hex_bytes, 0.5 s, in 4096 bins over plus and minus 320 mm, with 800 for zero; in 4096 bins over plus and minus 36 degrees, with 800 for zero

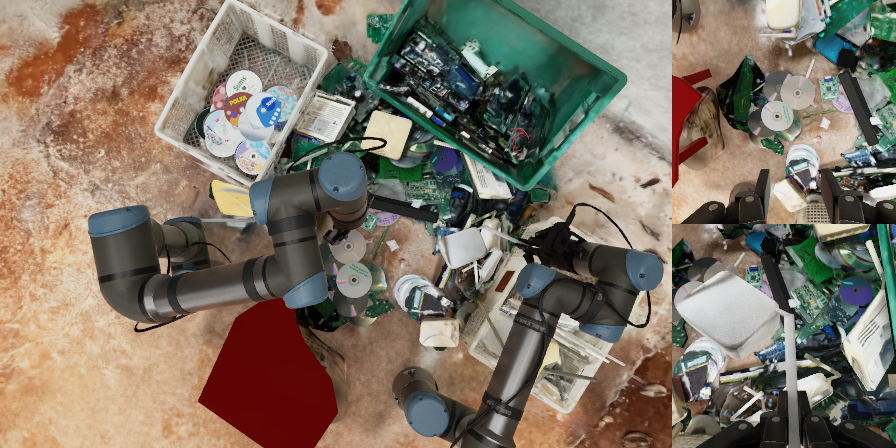R 468 1134 -7, -41 89 18, 51 6 86, 10. L 18 981 33, 5 98 -22, 64 14 76, 44. Camera 1482, -1 100 4, 100 1 0

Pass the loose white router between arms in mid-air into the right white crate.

39E8926AA7F89AD7A0FF080080080080080080080A
